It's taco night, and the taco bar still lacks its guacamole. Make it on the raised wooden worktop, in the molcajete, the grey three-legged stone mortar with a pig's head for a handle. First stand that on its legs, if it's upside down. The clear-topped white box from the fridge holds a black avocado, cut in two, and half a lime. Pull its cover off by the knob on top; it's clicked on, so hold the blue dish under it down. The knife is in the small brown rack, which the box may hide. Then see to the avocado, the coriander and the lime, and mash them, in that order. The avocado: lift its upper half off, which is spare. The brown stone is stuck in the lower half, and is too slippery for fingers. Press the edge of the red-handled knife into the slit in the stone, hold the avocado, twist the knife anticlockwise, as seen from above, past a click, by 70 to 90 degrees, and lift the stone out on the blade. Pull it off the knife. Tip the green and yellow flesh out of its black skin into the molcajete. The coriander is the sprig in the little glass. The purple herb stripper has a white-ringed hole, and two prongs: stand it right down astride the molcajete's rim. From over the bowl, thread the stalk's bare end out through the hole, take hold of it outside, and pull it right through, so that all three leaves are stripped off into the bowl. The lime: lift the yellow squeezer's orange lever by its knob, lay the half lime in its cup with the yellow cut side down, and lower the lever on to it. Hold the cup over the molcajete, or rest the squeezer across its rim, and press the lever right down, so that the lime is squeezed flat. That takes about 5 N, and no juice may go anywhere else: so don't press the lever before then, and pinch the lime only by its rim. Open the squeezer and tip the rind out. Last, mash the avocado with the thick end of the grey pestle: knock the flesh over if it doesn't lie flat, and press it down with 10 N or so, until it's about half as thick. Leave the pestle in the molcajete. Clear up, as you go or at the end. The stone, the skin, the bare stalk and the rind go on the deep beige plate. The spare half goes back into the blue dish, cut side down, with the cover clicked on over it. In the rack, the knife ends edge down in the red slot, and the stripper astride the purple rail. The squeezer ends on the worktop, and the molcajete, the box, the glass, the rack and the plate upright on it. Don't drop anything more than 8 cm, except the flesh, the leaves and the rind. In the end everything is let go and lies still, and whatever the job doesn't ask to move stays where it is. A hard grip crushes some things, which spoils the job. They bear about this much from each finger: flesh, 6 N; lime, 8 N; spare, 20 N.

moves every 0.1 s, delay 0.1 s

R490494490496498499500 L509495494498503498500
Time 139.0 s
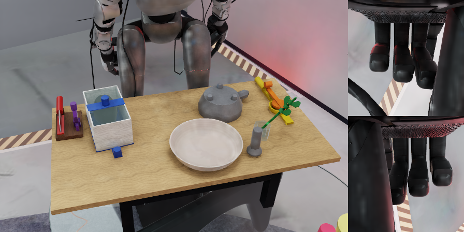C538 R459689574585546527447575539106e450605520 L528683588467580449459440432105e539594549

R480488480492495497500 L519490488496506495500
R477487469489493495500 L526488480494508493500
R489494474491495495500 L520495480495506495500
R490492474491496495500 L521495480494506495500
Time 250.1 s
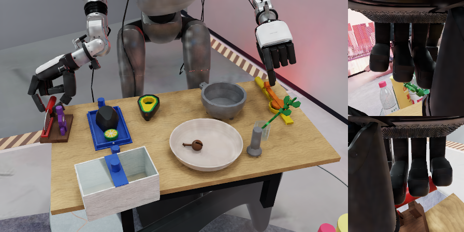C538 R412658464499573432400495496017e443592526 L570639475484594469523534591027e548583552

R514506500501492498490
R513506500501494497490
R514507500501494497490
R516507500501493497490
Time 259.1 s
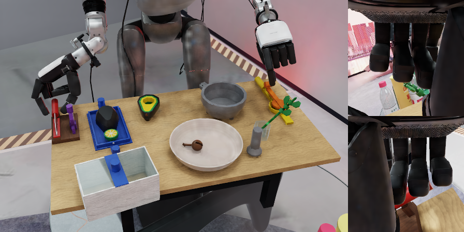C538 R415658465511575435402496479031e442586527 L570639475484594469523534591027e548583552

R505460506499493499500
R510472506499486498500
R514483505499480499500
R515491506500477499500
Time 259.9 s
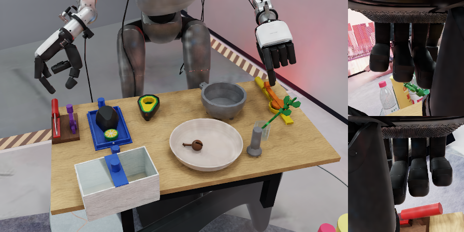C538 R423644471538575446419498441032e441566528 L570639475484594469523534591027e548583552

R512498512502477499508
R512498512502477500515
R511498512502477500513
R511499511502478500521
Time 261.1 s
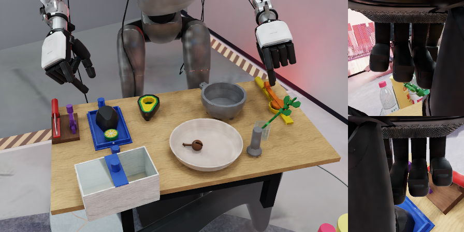C538 R440643477568574499494504400061e430569518 L570639475484594469523534591028e548583552

R512501502501479500500
R513501501501479500500
R514502500500479499500
R514502498500479499500e492508486
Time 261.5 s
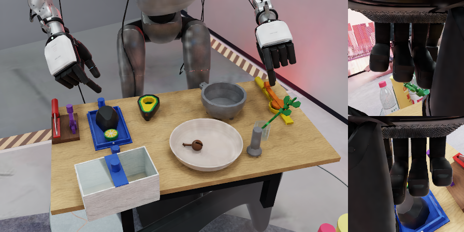C538 R446644477566573516519504402061e427571513 L570639475484594469523534591028e548583552

R514502497500479499500
R514502496500479500500
R515503495500479500500
R518503494500479499500
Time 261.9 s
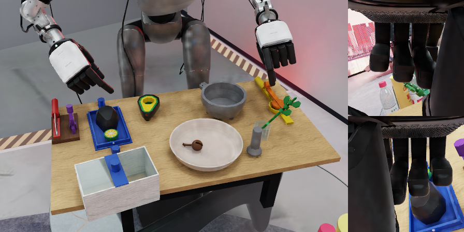C538 R453645477559572537549505413061e424574506 L570639475484594469523534591028e548583552

R519503492499479499500
R519504491499480499500
R520504491500480499500
R520504491500480498500
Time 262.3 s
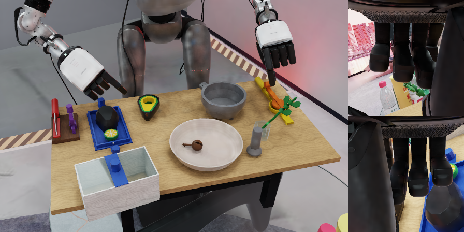C538 R460647475546572552572504431062e421576496 L570639475484594469523534591028e548583552

R522504489500480498500
R522504489500480498500
R522505489500481499500
R523505488500481498500
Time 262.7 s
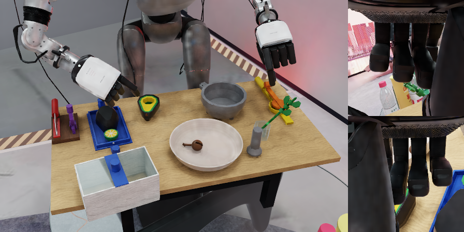C538 R467648472530572563589502455062e422579483 L570639475484594469523534591028e548583552

R523506487500481499500
R519507489501482500500
R515508495503485501500
R511508500505488501500
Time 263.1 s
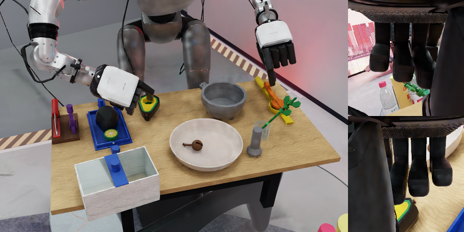C538 R476651466515574566598500479062e426584471 L570639475484594469523534591028e548583552

R508506502505491501500
R507503500503493500500
R507501496501494500500
R509500493500495499500
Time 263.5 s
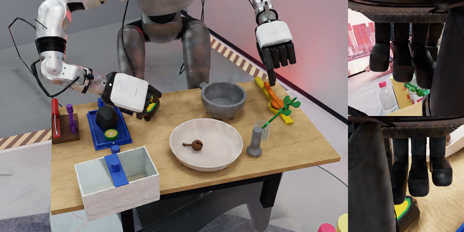C538 R478654467505572570600502491062e430591467 L570639475484594469523534591028e548583552

R510499492500495499500
R510499492500495498500
R509498492500497498500
R506497493
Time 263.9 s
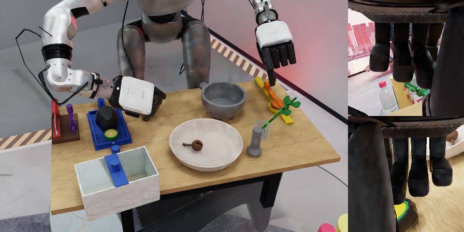C538 R480655467500571570600502499062e432594464 L570639475484594469523534591028e548583552

R504496493
R506494492499502497500
R507494491499502497500
R507494491499502497500
